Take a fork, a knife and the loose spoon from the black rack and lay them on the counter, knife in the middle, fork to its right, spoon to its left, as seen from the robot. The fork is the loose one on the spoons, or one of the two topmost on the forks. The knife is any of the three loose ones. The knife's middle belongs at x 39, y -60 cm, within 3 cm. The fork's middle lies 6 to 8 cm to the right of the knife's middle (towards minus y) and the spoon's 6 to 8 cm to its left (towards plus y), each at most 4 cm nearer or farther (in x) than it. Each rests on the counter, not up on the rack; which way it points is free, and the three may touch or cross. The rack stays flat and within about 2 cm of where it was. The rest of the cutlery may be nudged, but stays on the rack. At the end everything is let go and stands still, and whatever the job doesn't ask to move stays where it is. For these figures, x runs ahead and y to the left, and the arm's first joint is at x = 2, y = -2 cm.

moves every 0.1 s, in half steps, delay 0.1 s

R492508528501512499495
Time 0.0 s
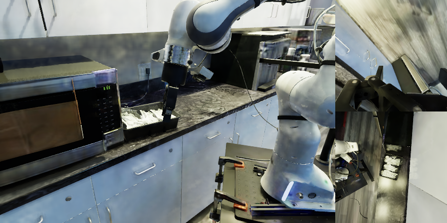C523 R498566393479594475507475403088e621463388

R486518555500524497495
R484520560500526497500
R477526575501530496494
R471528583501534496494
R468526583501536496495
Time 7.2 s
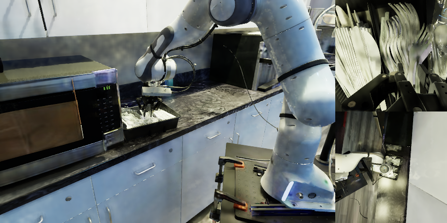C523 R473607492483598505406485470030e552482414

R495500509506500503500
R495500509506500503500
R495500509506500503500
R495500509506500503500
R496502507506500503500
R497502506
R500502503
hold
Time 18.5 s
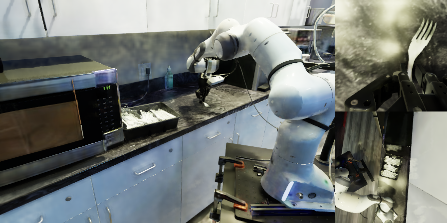C523 R557619570497600503428500431020e572511456

R500492497
R500492497
R500492497
R499492499
R499492499
R499492496
R499456496499502499500
R500420494
R497376486497508494500
R495346473496512490500
R479370447496514487500
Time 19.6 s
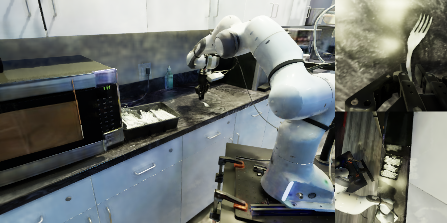C523 R555607571496600504427500431020e572507454

R463408426495514485500
R453450408495514485500
R470482416495512485500
R476494413495512485500
R479496416497514486500
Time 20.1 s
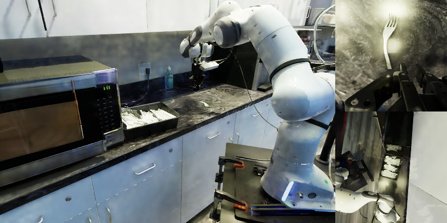C523 R545596563499600503424501435020e568498447

R471494411500514486500
R479490427503512489500
R473490424503512489511
R472488420503512489511
R469490414504512487508
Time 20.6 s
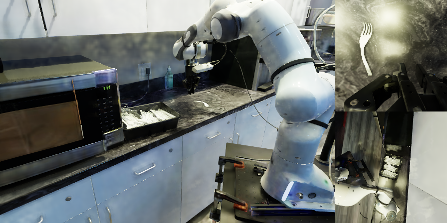C523 R535597550503600501421503439031e563492439

R477490428503510489500
R474490426503510489500
R473490424503512489500
R467490419504512487500
R477490431505510489500
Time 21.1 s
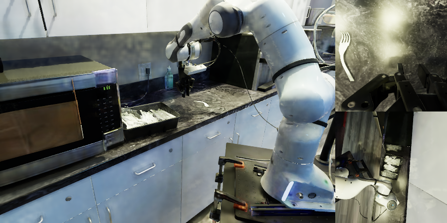C523 R525597538506600501418506442030e560488432

R473490430505510489500
R473490427505512489500
R467490421505512489500
R477490434504510490500
R476490433504510490500
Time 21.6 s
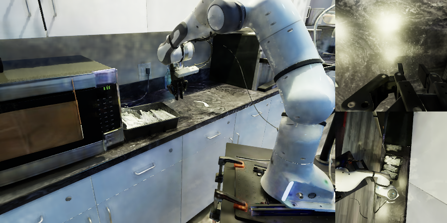C523 R514597526510600501416509446030e557486426

R475490431504512490500
R470490424504512487500
R479490435504510490500
R477488431503510489500
R477488428503512489500
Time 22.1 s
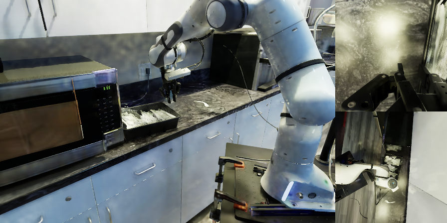C523 R504597515512599501414511449030e554484421

R473488421503512486500
R483488431503510486500
R480486428503510486500
R482486430501512487500
R483486431501512487500
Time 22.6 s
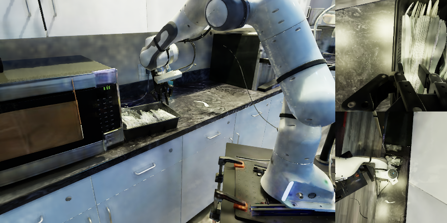C523 R494598504514599501413513453030e551484416

R486486437501512487500
R498486453501510487500
R505494463503508489500
R509500473503506489500
R511504477503506489500
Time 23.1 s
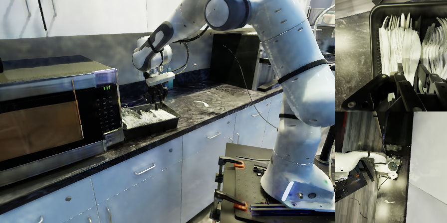C523 R488598496516599500411514456030e549484413

R512508479503506489500
R511512480503506489500
R512514481503506489500
R511514483503506489500
R510514484503504489500
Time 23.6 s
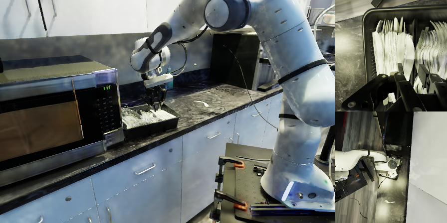C523 R487600493517599500411515457030e549484412

R511510486503504491500
R513506490503504491500
R514502494503504491500
R515502495503504491500
R515502495503504491500
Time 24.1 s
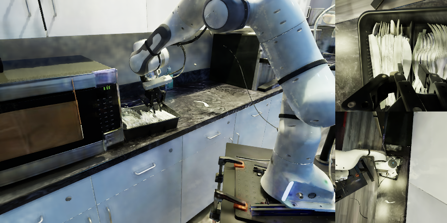C523 R486601492518598499411516457030e548485412

R515502495503504491500
R514500497503504491500
R514500497503504491500
R511498497503502494500
R510498498
R510498498
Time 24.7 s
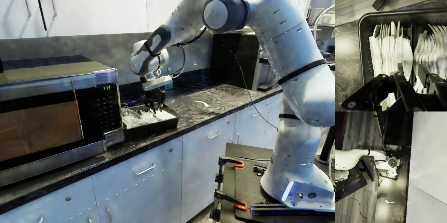C523 R487601492519598500411517458030e548485412

R510498498
R510498498
R508498500
R507496498
R506496500
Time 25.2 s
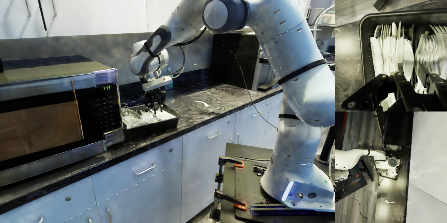C523 R487602491521598500411519459030e548485412

R506496500
R504496501
R504496501
R504496501
R504496501
R504496501
R503496500
R503496500
R501496499
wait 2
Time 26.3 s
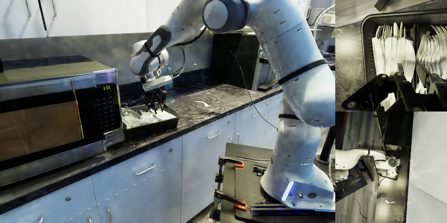C523 R488601492521598501411520459030e547485412

R501508499
R501518499
R500524500500498500500
R497524500
R494526503
R492528506
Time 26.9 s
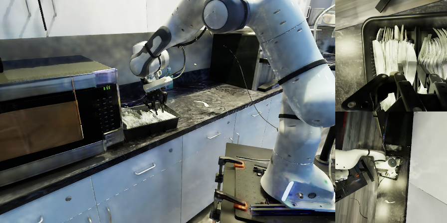C523 R489603491522597500411520459030e547485412

R490528507
R489528509
R489528509
R486526509503498506500
R485526510503498506500
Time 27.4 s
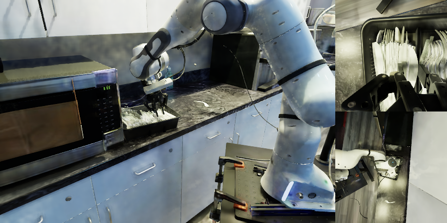C523 R490605490524597499411521459030e547486412

R483524509503498506500
R485522507503498506500
R485520507503498506500
R485518507502498507500
R485516507502498507500
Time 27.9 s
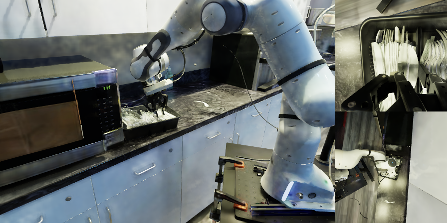C523 R490606491524597500412521459030e546486412

R485516507502498507500
R485516507502498507500
R485516507500498506500
R485516507500498506500
R486516506
R486514506
R486512506
R486512506
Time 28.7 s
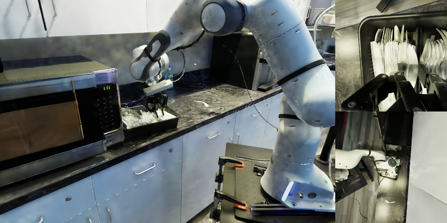C523 R490606491523597500412521458030e546486412

R486512506
R489512506
R492508506
R493504504
R494502503
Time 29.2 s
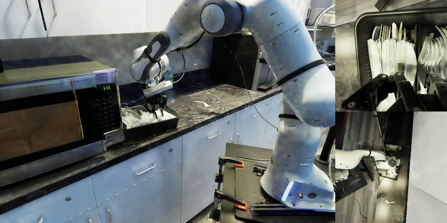C523 R489608491522598501411520458030e546487412

R494502500
R494502500
R494502500
R494502500
R494502500
R496502501
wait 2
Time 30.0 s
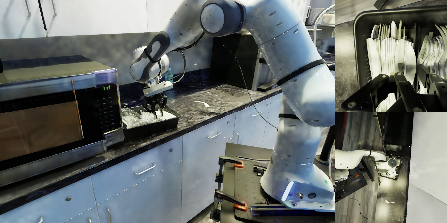C523 R488608492521598500411519458030e546487413

R500500500500500500470
R500500500501500499470
R501500499501500499473
R501500499501500499482
R501500499501500499486
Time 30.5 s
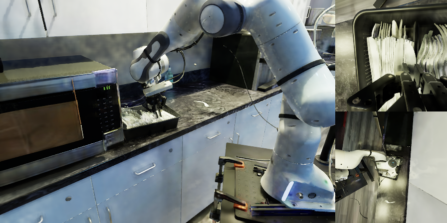C523 R488608492521598500411519458015e545487413

R501500499501500499486
R501500499501500499486
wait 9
R504500501
R504500501
R504500501
R504500501
R504500501
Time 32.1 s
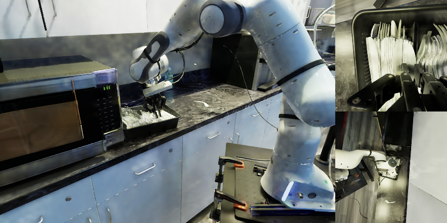C523 R488608492521598501412519458015e545487413

R503500500
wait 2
R508494491
R512490484
R515458481500498503490
R515426478499496504490
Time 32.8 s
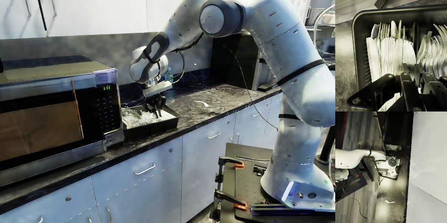C523 R488608491522598502412521458015e546486412

R542406499499492507490
R571392518499490510490
R594414532497488509490
R603440538495488509490
R597466538495488509490
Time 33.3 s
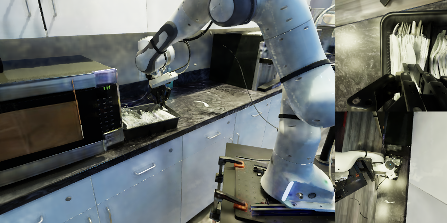C523 R498595497520598504413520455015e553480411

R570482528496488507490
R566488530497488509490
R563488533497488509490
R572486541497488509490
R560484533497490509490
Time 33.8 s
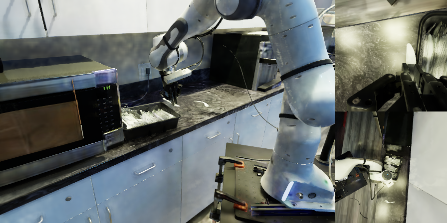C523 R511596506519598504414518452015e558477413

R563482536499490510490
R563482536499488510490
R569482541499488510490
R557482533499490510490
R559482534499490510490
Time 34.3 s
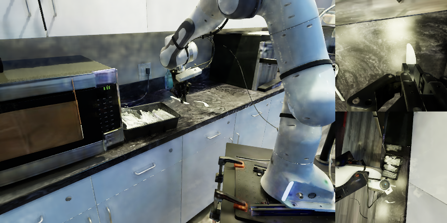C523 R524596515517598506416518449015e562477416

R562482537497488511490
R567482543497488511490
R554482533497490511490
R554484536499492513490
R553486537497490514490
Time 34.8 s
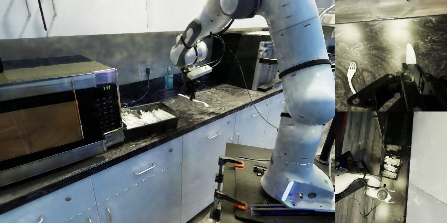C523 R537595524516598507418517445015e565476420

R559486543497490514490
R547488534499492513490
R550492540499492513490
R550498546499490513490
R556504554499488513490
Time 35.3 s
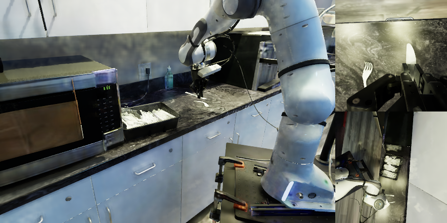C523 R549595531513599507420515442015e568477423

R543504547500490511490
R535528545500492511490
R522550541502494510490
R516568541500494508490
R511558535500494508490
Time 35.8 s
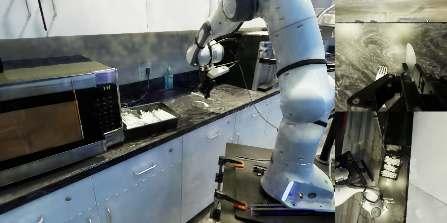C523 R559601536511599507421513440015e570479428

R502556530500494508490
R492548526500496508490
R486542520500496508490
R485536519500496508490
R485530519500496508490
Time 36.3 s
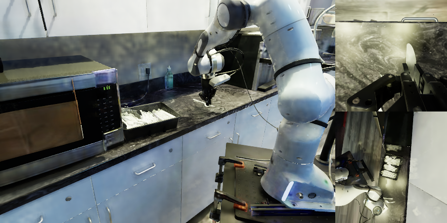C523 R561612538511599507422513439015e567484433

R486520517500498508490
R486516517502498510490
R486512517502498510490
R485512516502498510490
R486510514500498508490
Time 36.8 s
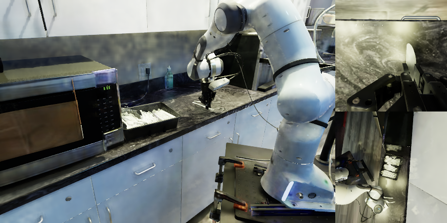C523 R561616538511599507422513439015e566487435

R486508514500496508490
R488508516502496507490
R486504517502498510490
R488500516502498510490
R486496514502498510490
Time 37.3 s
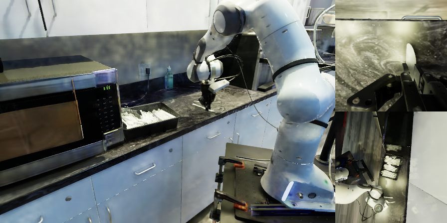C523 R561619538511599507422513439015e566488436

R486494514502498510490
R486494514500498508490
R485494513500498508490
R485494513500498508490
R485494513500498508490
R486494512500498508490
R486494512500498508490
R489496512500498508490
R492496509500498506490
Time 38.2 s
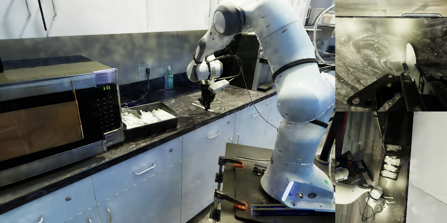C523 R561618539510599507422512439015e566488437

R492498509500498506490
R493498507500498506490
R493498507500498506490
R493496507
R492496509500498506490
R492496509500498506490
R492496509500498506490
R493496507
R493498507
R494498506
R494498506
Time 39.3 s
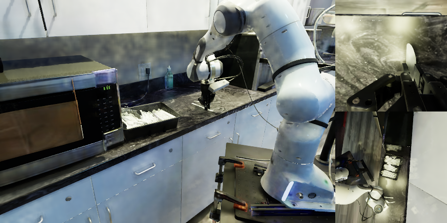C523 R560618540509599507422511438015e566488437

R493498504
R493498504
R493498504
R496498504
R496498504
R496498504
R497498503
R497498503
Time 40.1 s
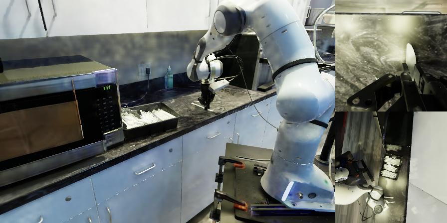C523 R560618540508599507422511438015e566488437

R497498503
R497498503
R497498503
hold
hold
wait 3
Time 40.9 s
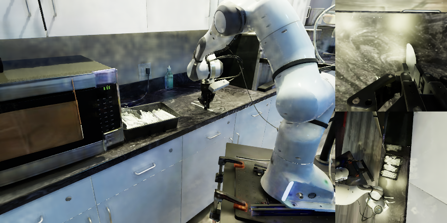C523 R560618540507599507422510438015e566488437

R499500499500500500514
R500500497500500500514
R500500497500500500514
R501500499500500500506
hold
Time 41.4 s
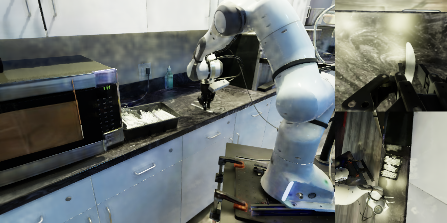C523 R560618540507599507422510438029e567488437

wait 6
R494464494
R490426490
R464390474499500501500
R444364452496500501500
R431376436493502502491
R428400428492502500491
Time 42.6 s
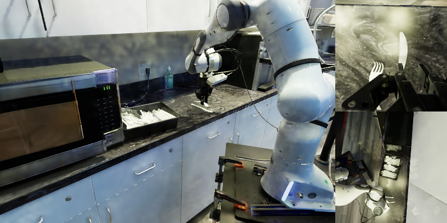C523 R551604539503600508423508437027e568483432

R436426425492504500493
R462454436493504496500
R465462438493504496500
R461460437493504496500
R452454434494504497500
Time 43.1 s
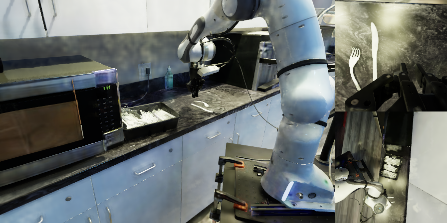C523 R538594531500600505423503436020e569477424

R462456441494504497500
R459454439494504497500
R458454437494504497500
R456454439494504497500
R459456441494504497500
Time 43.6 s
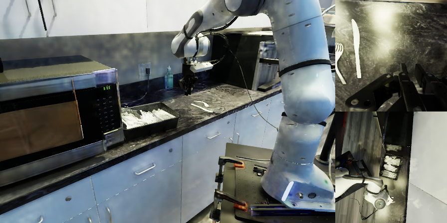C523 R526588524497600503423500436020e569475420

R468462447494504497500
R479466455494504494500
R487470462494504494500
R492474468496504493500
R495476473497504494500
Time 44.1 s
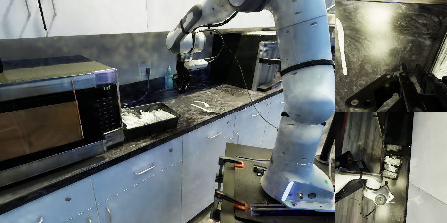C523 R518584518495600501423497436020e569473417

R497478475498504493500
R498478476498504493500
R498478476498504493500
R498478476497504494500
R502480480497504492500
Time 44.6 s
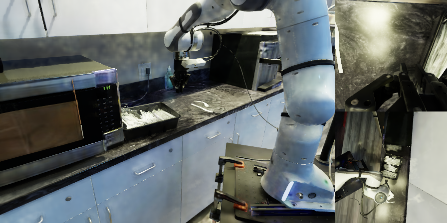C523 R515582516495600501423496436020e569473416

R508482483497504492500
R511484486497504492500
R512486487498502493500
R512488487498502493500
R512488487498502493500
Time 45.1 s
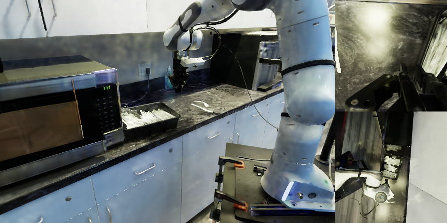C523 R514581516495600500423496436020e570472416

R512488487498502493500
R512488487498502493500
R512488487498502493500
R511488488498504493500
R507490490
R506494494
R503498497
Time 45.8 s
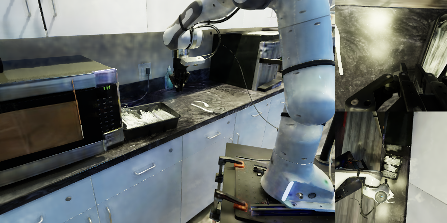C523 R515580514497600499422497437020e570472415

R504502499
R504502499
R504502499
R504502499
R504502499
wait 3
